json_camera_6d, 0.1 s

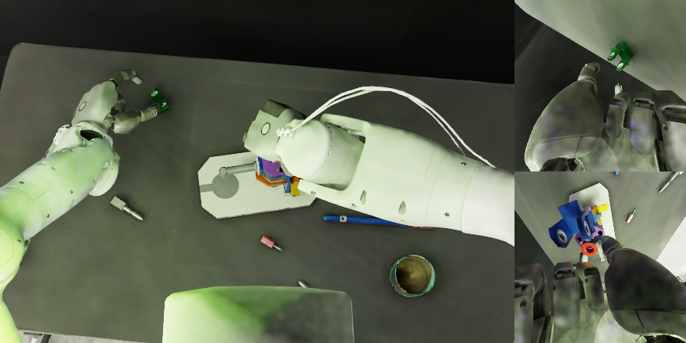R 33 -34 914, 19 11 98, 62 75 -21, 26, tips -50 -73 198, -48 -109 198, -29 -73 101, -9 -77 96, 10 -85 87. L -225 -149 1066, 57 -19 80, -59 -78 24, 56, tips -51 64 199, -51 131 198, -23 80 98, -2 81 92, 15 86 84. Camera 1053, 0 -28 -96
{"right": {"position": [0.033, -0.034, 0.914], "rotation": [0.758, -0.649, -0.071, 0.625, 0.752, -0.209], "gripper": 0.026, "thumb": [-0.050, -0.073, 0.198], "index": [-0.048, -0.109, 0.198], "middle": [-0.029, -0.073, 0.101], "ring": [-0.009, -0.077, 0.096], "little": [0.010, -0.085, 0.087]}, "left": {"position": [-0.225, -0.149, 1.066], "rotation": [-0.575, 0.603, 0.553, -0.585, -0.775, 0.237], "gripper": 0.056, "thumb": [-0.051, 0.064, 0.199], "index": [-0.051, 0.131, 0.198], "middle": [-0.023, 0.080, 0.098], "ring": [-0.002, 0.081, 0.092], "little": [0.015, 0.086, 0.084]}}

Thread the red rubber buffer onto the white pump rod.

{"right": {"position": [0.033, -0.032, 0.918], "rotation": [0.759, -0.648, -0.071, 0.624, 0.753, -0.208], "gripper": 0.000, "thumb": [-0.050, -0.073, 0.198], "index": [-0.048, -0.109, 0.198], "middle": [-0.029, -0.073, 0.101], "ring": [-0.009, -0.077, 0.096], "little": [0.010, -0.085, 0.087]}, "left": {"position": [-0.225, -0.149, 1.066], "rotation": [-0.576, 0.603, 0.552, -0.586, -0.775, 0.237], "gripper": 0.055, "thumb": [-0.051, 0.064, 0.199], "index": [-0.051, 0.132, 0.198], "middle": [-0.023, 0.080, 0.098], "ring": [-0.002, 0.081, 0.092], "little": [0.015, 0.086, 0.084]}}
